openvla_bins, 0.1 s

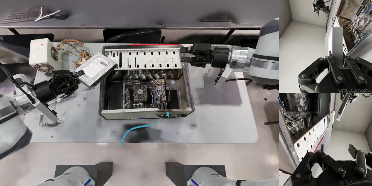R 172 -155 602, -92 -17 35, -30 -27 -92, 70. L -226 -68 582, 83 -46 31, -3 52 85, 26. Camera 797, 1 -33 -94

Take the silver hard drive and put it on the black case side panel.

120 132 125 123 124 133 202 139 125 128 127 129 129 0
